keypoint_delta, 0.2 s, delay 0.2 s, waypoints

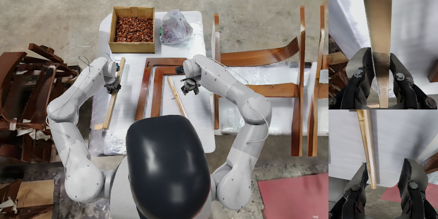R 153 990 501, 0 100 0, 94 0 34, 49. L -277 1077 553, 0 100 0, 99 0 -14, 24. Camera 1140, 1 93 37, 100 -2 0

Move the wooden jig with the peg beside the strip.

R506495501500499503501499502 L499484500479499504526499498
